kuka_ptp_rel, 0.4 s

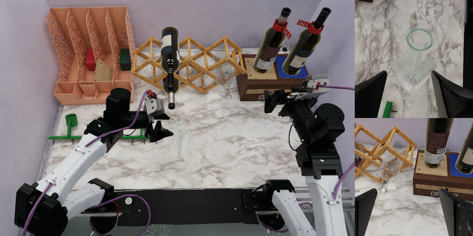R joints -1 34 49 -17 -9 1, 265 -280 335, 99 15 -3, 15 -99 -2, 86. L joints -27 60 44 -11 50 18, 214 66 209, 19 -94 -30, -98 -21 5, 62. Camera -170 42 941, 49 -1 -87, -1 -100 0

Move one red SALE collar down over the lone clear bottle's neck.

R: PTP_REL {A1 -17.09, A2 19.05, A3 6.43, A4 12.87, A5 -14.78, A6 0.15}
R: GRIP(80.8)
L: PTP_REL {A1 12.71, A2 -12.61, A3 -0.74, A4 -3.66, A5 -0.71, A6 -4.23}
L: GRIP(67.9)
